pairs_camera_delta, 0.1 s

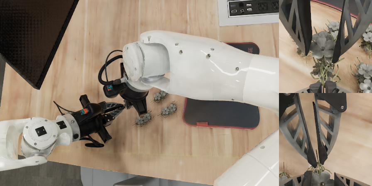R -33 19 769, -24 37 90, -35 -90 27, 19. L -58 45 800, 75 -27 60, 52 80 -29, 4. Camera 842, -17 -23 -96

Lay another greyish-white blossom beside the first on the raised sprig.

R: position x=-2 y=+4 z=+8 rotation rx=-0.2 ry=+0.0 rz=+0.1 grip=-19 | L: position x=+0 y=+0 z=+0 rotation rx=+0.0 ry=-0.1 rz=+0.0 grip=-4
